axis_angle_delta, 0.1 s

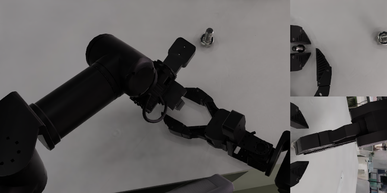R 474 -66 34, 68 68 -29, 71 -71 0, 72. L 486 -65 32, 15 -18 -97, -74 -67 1, 18. Camera 158 59 1033, 33 -6 -94, -17 -98 0

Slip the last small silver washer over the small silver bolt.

right position: 0.0 0.0 0.1; rotation: 0.86 -0.49 0.13 0.1; gripper: 7.2
left position: 0.0 0.0 0.1; rotation: 0.07 -0.99 -0.08 0.5; gripper: 3.2
